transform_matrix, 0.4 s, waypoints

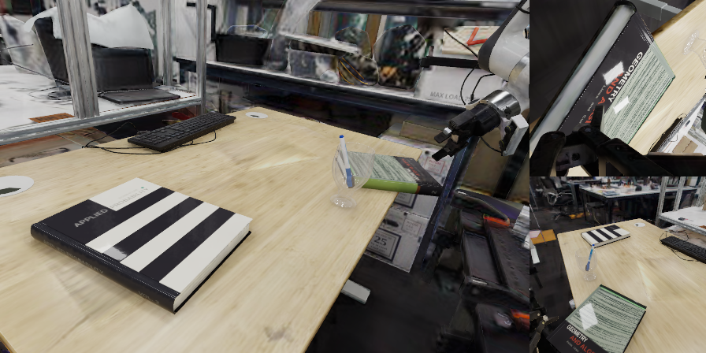R 244 -370 101, 60 50 -63, 17 68 71, 87. Camera 332 553 346, 36 -83 -43, -89 -44 11
matrix: -0.785 0.173 0.595 0.244 0.532 0.682 0.503 -0.370 -0.319 0.711 -0.627 0.101; gripper: 0.087

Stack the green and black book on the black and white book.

matrix: -0.654 0.176 0.736 0.208 0.692 0.531 0.489 -0.403 -0.305 0.829 -0.469 0.087
